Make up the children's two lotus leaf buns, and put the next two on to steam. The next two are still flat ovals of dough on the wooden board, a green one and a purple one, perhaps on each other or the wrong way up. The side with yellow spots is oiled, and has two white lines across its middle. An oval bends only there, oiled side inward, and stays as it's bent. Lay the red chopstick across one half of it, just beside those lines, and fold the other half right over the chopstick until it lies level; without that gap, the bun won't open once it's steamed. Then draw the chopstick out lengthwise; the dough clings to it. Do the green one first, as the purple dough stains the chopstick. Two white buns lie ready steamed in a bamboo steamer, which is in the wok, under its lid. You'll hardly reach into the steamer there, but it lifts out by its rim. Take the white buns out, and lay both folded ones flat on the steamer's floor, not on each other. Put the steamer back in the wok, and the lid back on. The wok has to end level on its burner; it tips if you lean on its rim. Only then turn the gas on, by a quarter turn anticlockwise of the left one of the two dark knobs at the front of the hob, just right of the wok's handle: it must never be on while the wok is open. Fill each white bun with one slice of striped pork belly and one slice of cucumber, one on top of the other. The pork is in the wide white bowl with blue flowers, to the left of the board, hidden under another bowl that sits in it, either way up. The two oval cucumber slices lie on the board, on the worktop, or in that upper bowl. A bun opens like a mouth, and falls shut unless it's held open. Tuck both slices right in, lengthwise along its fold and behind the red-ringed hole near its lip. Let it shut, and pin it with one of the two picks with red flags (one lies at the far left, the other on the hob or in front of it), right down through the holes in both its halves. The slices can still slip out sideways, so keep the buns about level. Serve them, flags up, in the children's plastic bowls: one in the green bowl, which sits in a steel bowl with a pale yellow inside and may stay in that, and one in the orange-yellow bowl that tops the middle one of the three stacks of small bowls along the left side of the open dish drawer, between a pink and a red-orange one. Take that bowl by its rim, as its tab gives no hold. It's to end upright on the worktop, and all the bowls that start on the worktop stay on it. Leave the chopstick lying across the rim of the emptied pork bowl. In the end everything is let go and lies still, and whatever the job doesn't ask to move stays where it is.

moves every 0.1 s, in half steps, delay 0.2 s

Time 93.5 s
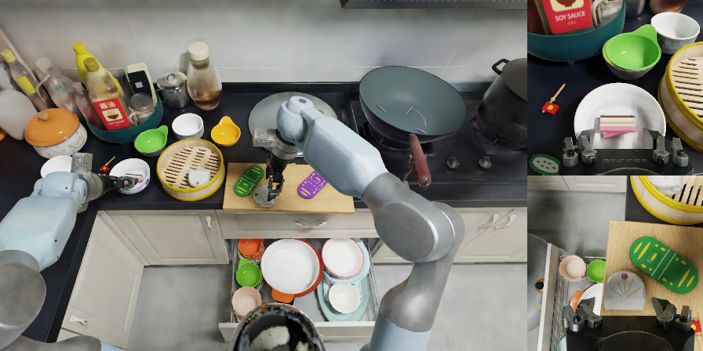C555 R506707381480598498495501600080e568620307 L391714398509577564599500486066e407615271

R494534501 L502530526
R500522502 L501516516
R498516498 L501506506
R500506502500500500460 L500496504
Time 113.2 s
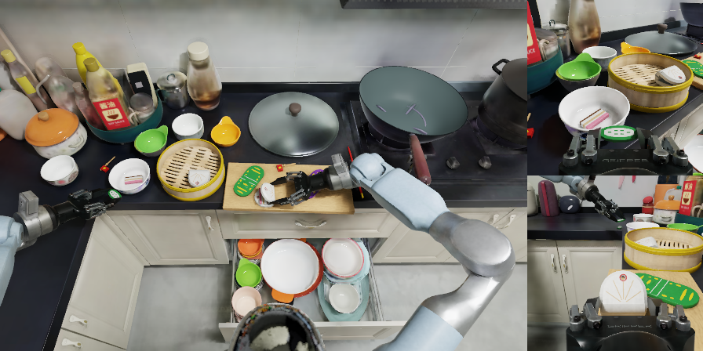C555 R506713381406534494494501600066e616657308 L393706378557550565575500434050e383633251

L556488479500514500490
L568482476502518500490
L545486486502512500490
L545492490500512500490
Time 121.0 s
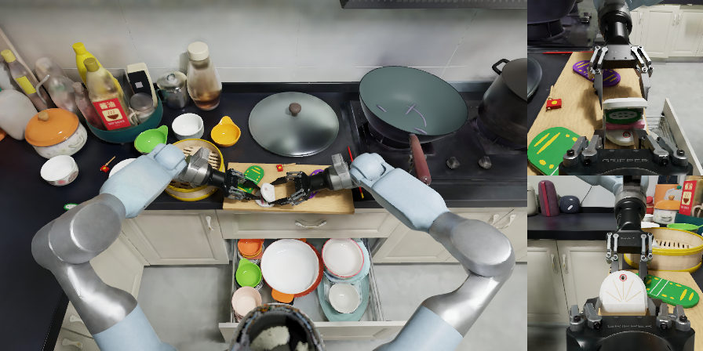C555 R506713381406534494494501600066e616657308 L501716384583556498497501400026e416632307

L502498498500500500489
hold
hold
hold
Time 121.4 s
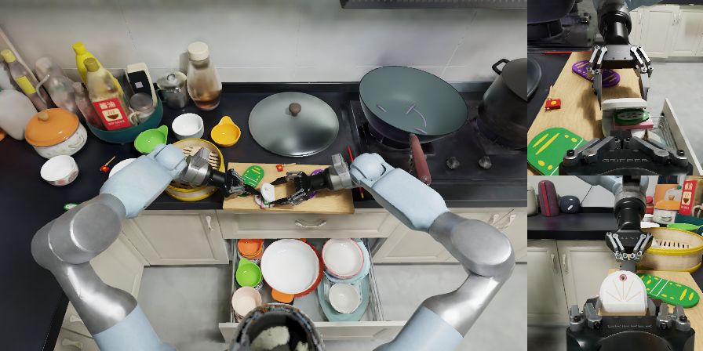C555 R506713381406534494494501600066e616657308 L501716383583556498497501400000e416632306

L500488502
L500476500
L508476497500498500500
L518484494500494500500
L523496490500492500500
L521500488500490500500
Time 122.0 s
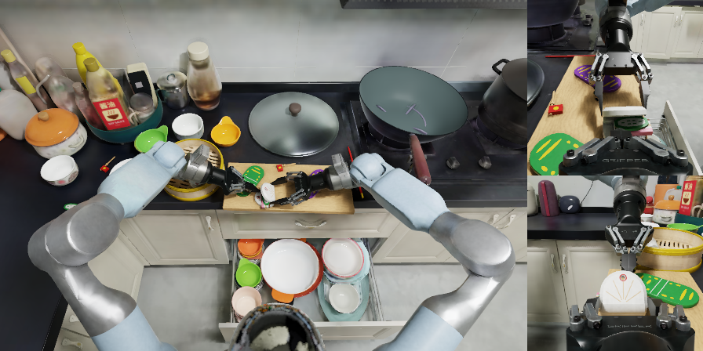C555 R506713381406534494494501600066e616657308 L503713384583556500500500400000e416630305

L513502489
L509500489
L504502498500500500540
L502500500500500500540
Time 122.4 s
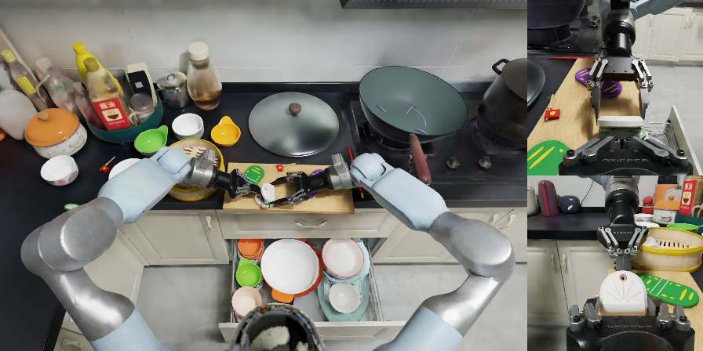C555 R506713381406534494494501600066e616657308 L506712382583556503504500400000e417627302

L500500500500500500540
L500500500500500500534
L500500500500500500522
L500500500500500500512
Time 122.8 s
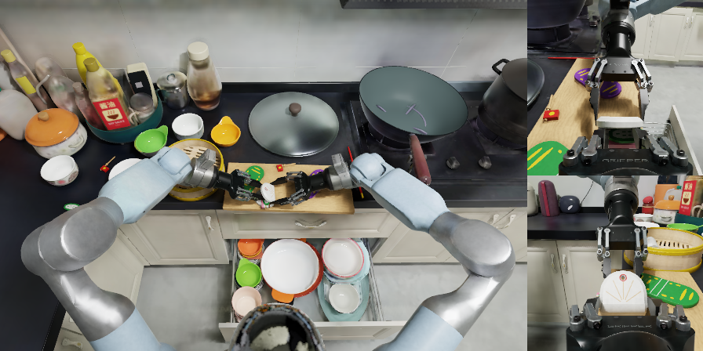C555 R506713381406534494494501600066e616657308 L506712382583556504504500400048e417627302

hold
hold
hold
hold
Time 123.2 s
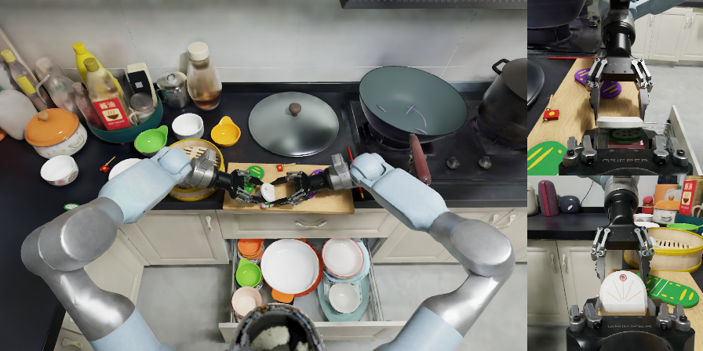C555 R506713381406534494494501600066e616657308 L506712382583556504504500400059e416627302

L474488498
L452478498500500498500
L444474501
L468486501
L458474500501500488500
L436460498502502478500
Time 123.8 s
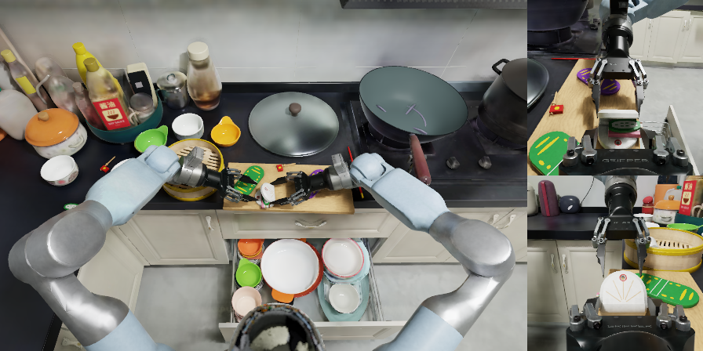C555 R506713381406534494494501600066e616657308 L498708381583555504504500400059e411628299

L450474504503498486500
L484496503
hold
hold
